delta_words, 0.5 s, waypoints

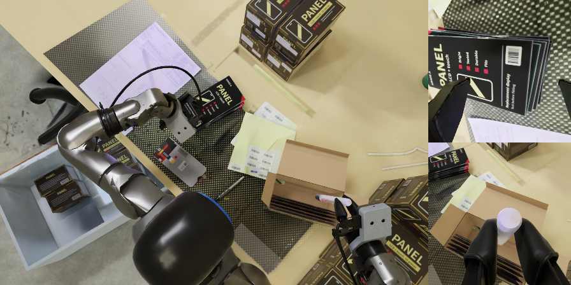R 258 663 14, -19 56 81, 98 4 20, 14. L -69 843 243, 42 90 7, -77 40 -50, 77. Camera 916, 0 98 20, 100 0 0

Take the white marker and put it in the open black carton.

R down 62 away 4 cw 1 close 14 L left 1 up 1 away 2 tipaway 0 open 1
